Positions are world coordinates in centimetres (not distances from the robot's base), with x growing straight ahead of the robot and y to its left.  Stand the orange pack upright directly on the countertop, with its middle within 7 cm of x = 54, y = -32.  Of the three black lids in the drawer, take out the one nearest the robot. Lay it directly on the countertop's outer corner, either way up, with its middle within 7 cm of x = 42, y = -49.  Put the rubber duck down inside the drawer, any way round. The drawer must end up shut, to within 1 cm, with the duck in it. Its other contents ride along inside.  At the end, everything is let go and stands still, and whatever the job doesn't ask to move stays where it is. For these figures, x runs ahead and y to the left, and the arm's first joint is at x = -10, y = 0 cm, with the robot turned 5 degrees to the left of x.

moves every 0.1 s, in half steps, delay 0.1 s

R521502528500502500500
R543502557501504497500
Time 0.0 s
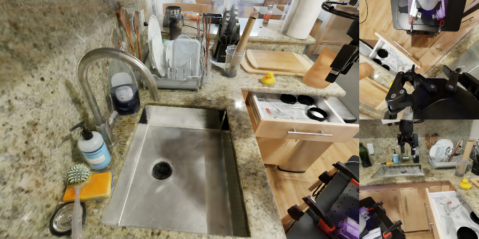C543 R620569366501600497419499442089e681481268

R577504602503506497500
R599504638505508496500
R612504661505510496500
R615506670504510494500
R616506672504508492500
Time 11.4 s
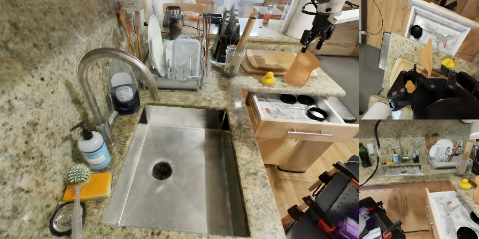C543 R664586463512599500404511474080e655503344

R491522504506500500460
R491514504506500500460
R491510504504498500460
R491508504504498500460
R491508504504498500460
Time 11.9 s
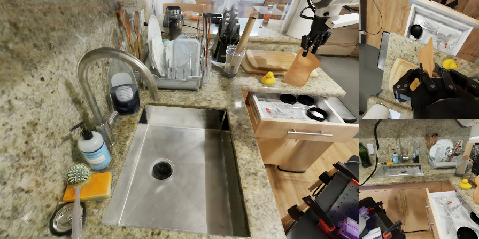C543 R664589463512599500404511474041e655504344

R491508504504498500465
R491508504504498500475
R493506503504500500486
R496506500504500500491
R499504496503500501493
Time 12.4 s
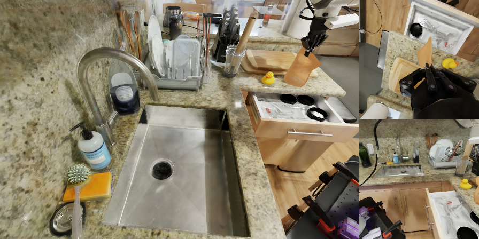C543 R663589464512599502404512474007e655504344

R500504494500500500494
R500504494500500500494
R498504494
R500504494
R500504494
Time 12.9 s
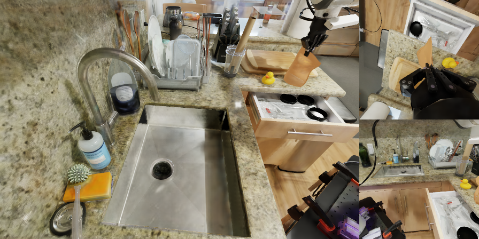C543 R663589464511599503404512474007e655503343

R500504494
R500504494
R500504496
R500504496
R500502496
R501502497
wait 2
R499474498
R497448499
R474444505
